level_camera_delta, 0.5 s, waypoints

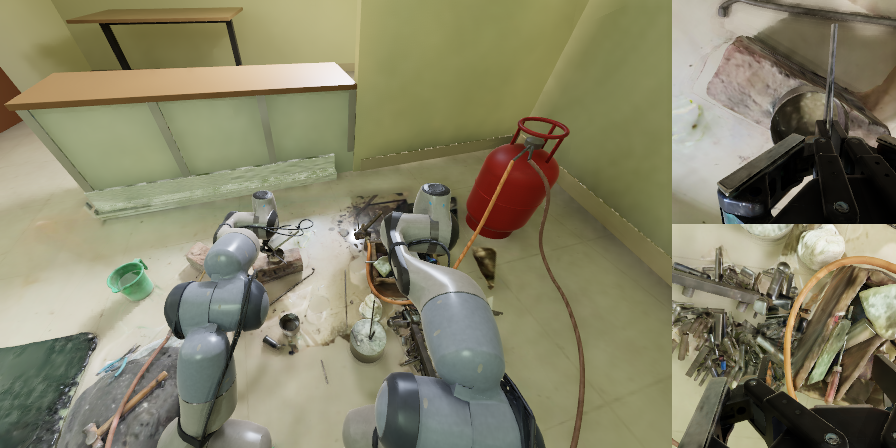R 266 751 544, 5 100 4, -42 -2 91, 88. L -290 943 755, -5 100 1, -63 -2 -77, 9. Camera 1115, 0 71 71, 100 1 0

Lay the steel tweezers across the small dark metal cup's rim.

R500500500500500500501 L504507512499503493491
